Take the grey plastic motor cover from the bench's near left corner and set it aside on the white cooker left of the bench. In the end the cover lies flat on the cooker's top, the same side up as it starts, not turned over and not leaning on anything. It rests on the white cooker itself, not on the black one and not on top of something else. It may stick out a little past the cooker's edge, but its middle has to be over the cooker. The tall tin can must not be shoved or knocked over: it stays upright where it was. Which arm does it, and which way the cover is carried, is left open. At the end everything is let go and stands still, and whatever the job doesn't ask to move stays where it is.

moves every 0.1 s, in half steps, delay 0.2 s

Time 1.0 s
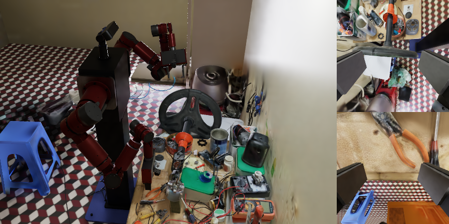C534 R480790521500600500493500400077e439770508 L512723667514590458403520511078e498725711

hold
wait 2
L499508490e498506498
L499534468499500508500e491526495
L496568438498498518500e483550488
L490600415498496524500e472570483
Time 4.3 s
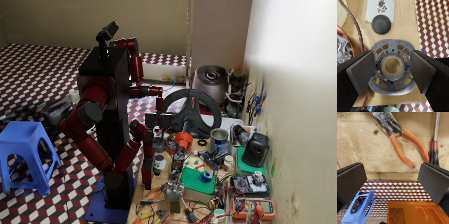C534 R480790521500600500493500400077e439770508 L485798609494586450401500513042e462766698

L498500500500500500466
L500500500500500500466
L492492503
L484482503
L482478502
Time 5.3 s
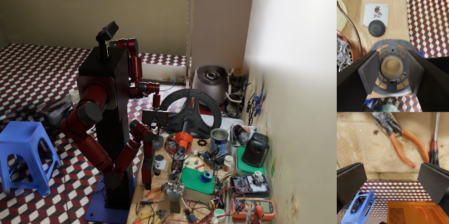C534 R480790521500600500493500400077e439770508 L480792610494587450401500513035e459767697

L500500500
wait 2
L504490502e508494497
L515464509500496504490e526484498
L526430518501492508490e548468496
L531396525499490510490e566452496
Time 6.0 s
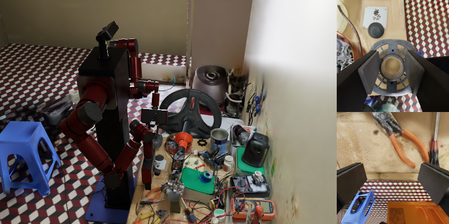C534 R480790521500600500493500400077e439770508 L480789611493586450401499512035e460765696

L529368535499490508490e578436497
L525352548500492504490e582420496
L515344557502496498490e580408494
L504348564503498494490e572398495
L496360569505500487490e560396496
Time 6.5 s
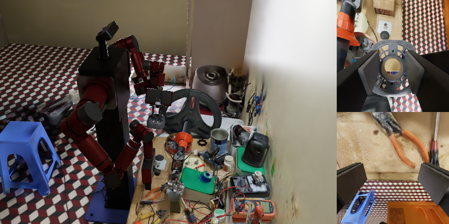C534 R480790521500600500493500400077e439770508 L485759621489586451401490504035e477750695

L492380569506502483490e548402497
L492402561506502481490e534412499
L494428547504500484490e522432500
L497458528501500488490e512460499
L499482510e504484500
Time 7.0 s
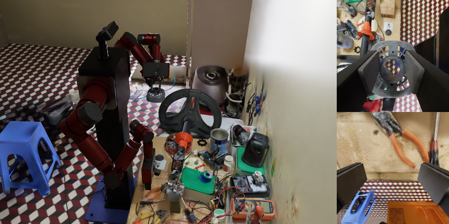C534 R480790521500600500493500400077e439770508 L483727640500590457400502504035e490727694

L498496500
hold
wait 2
L532498501498490502490e509498513
L620494511494466505490e529496550
L729486547488438501490e549490594
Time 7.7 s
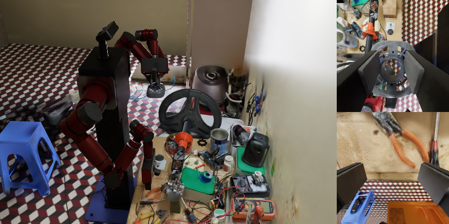C534 R480790521500600500493500400077e439770508 L485725641503590456400504502035e493723698

L806474612483420492490e554482625
L691482590491450493490e532486581
L679476628495450490490e523480578
L718464678492440483490e523474596
L660470664497454486490e515480579
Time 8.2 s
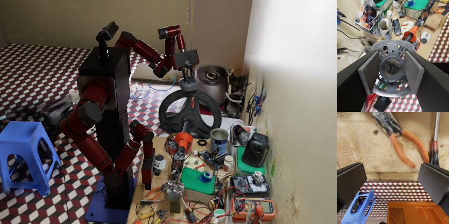C534 R480790521500600500493500400077e439770508 L538720658528584454411505455035e501720715

L559488575499482494490e505490532
L511498515
hold
hold
hold
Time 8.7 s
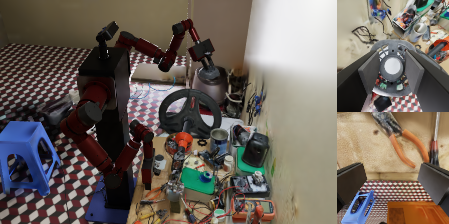C534 R480790521500600500493500400077e439770508 L563715682545580461425510434035e503719728

L506512499e500506500
L520544494498498504490e496524504
L537590490497496508490e493548509
L548638494497494510490e485572513
L548678497497494512490e475590516
L540708502499494512490e466600519
L523730512501494512490e456602522
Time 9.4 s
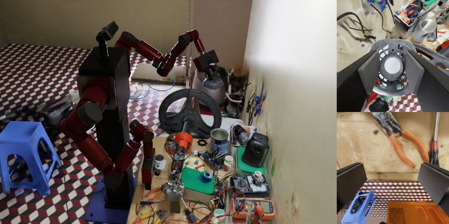C534 R480790521500600500493500400077e439770508 L572737680543581460427505432035e501729730

L504740520503494512490e448600525
L484736526505496512490e444592523
L468716527505498510490e444580521
L458684528507500507490e446566519
L458640524507500505490e457548514
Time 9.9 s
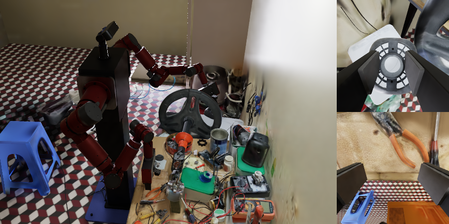C534 R480790521500600500493500400077e439770508 L575800684538585463430500428035e489754736

L469584515e473530509
L487534507e488512503
L498506502
hold
hold
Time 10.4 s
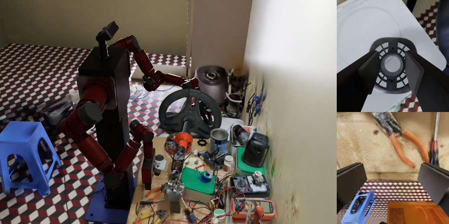C534 R480790521500600500493500400077e439770508 L570820687536587465430500428035e481762738

hold
L500512500
L500522500
L498518500
L498510500
L500504498500500500523
L500502498500500500523
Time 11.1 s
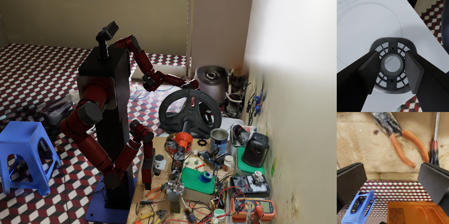C534 R480790521500600500493500400077e439770508 L570823688536587465430500428035e481762738

L500500500500500500517
hold
hold
hold
L500488500500500500513
L500476500500500500513
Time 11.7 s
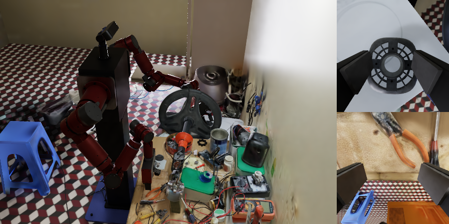C534 R480790521500600500493500400077e439770508 L570823687536587465430500428057e481762738

L500472500
L500472500
L502472500500500500508
L502472500500500500508
L502470500
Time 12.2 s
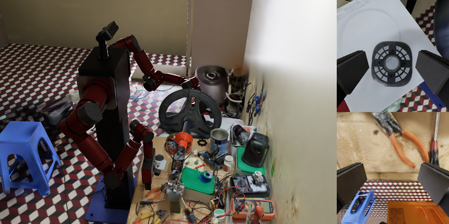C534 R480790521500600500493500400077e439770508 L569817687536587465430500429073e482762738

L502472500
L502484500
L500494502
hold
hold
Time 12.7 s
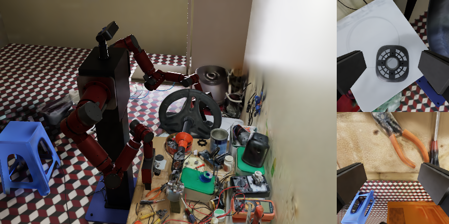C534 R480790521500600500493500400077e439770508 L570811687536587465430500429078e483761739

hold
hold
hold
hold
hold
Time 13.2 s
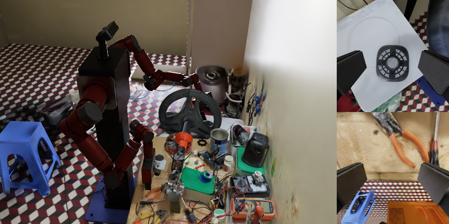C534 R480790521500600500493500400077e439770508 L570811687536587465430500429078e483761739

hold
hold
hold
hold
hold
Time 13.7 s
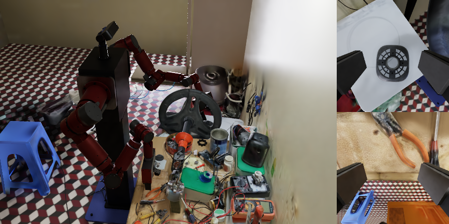C534 R480790521500600500493500400077e439770508 L570811687536587465430500429078e483761739

hold
hold
hold
hold
hold
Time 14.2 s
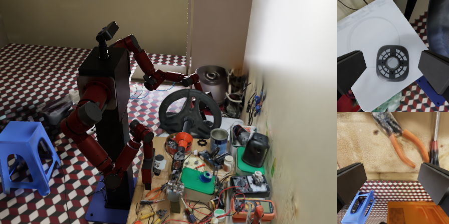C534 R480790521500600500493500400077e439770508 L570811687536587465430500429078e483761739

done
